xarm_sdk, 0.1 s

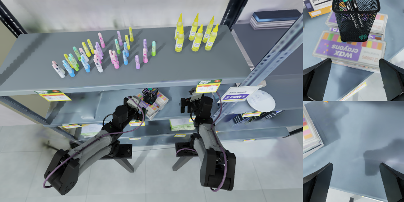R 268 -216 90, 89 24 -39, 26 -97 0, 86. L 231 74 110, 80 -54 -26, -56 -83 0, 86. Camera -199 15 880, 52 -1 -85, -3 -100 -1
right.set_servo_cartesian([268.4, -215.9, 90.4, -179.3, -67.4, 14.3])
right.set_gripper_position(841)
left.set_servo_cartesian([230.7, 73.7, 110.2, -179.4, -74.8, -34.5])
left.set_gripper_position(838)

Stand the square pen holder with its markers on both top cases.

finish()
